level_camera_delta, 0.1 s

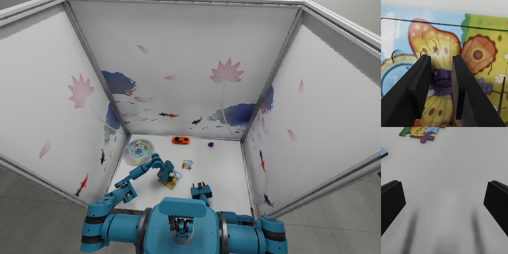R 80 1235 452, -13 63 77, 99 -1 17, 72. L -140 1274 517, 34 93 -16, -45 1 -89, 19. Camera 1294, 1 76 65, 100 -1 0

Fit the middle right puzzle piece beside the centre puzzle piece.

R500500500 L501501500500501500499
